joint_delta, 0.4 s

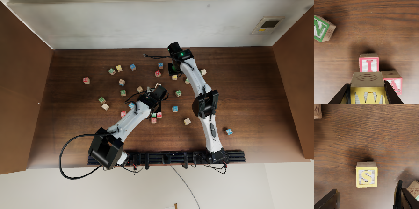R joints 21 147 145 -76 4 17, 516 -69 86, 23 1 -97, 11 -99 1, 54. L joints -36 93 66 -51 -9 -33, 284 78 100, 25 2 -97, 2 -100 -1, 30. Camera 38 53 933, 30 0 -95, -1 -100 0

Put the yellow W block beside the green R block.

R498480418565494493501 L537579542543511542470
